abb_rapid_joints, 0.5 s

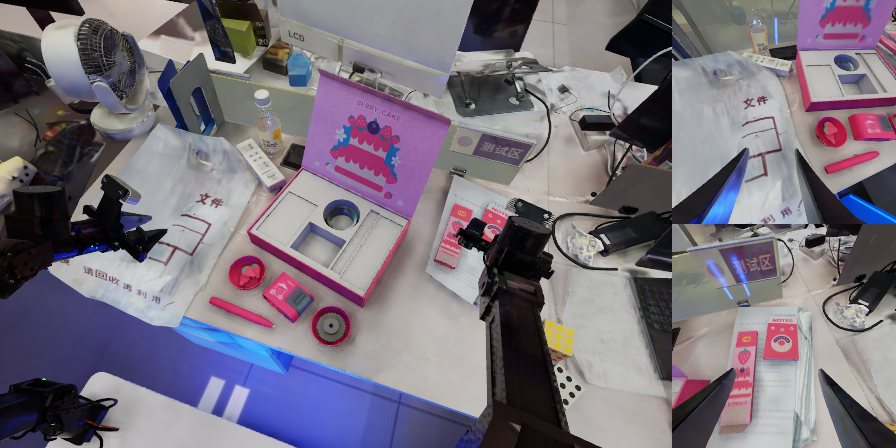R joints -7 109 79 -4 4 7, 542 -372 147, 79 -16 -59, -23 -97 -5, 85. L joints 10 67 47 -21 23 20, 346 294 170, 72 -26 -64, -34 -94 0, 47. Camera 119 -162 756, 50 16 -85, 31 -95 0
T_ROB_R: MoveAbsJ [-6.6,109.0,79.0,-4.3,4.0,6.9], vmax, fine, tool0;
T_ROB_R: g_MoveTo 84.8;
T_ROB_L: MoveAbsJ [10.2,67.4,46.5,-20.5,22.6,19.8], vmax, fine, tool0;
T_ROB_L: g_MoveTo 47.3;

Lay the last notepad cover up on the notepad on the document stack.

T_ROB_R: MoveAbsJ [-6.3,106.1,76.6,-4.7,4.2,7.6], vmax, fine, tool0;
T_ROB_R: g_MoveTo 85.0;
T_ROB_L: g_MoveTo 47.6;
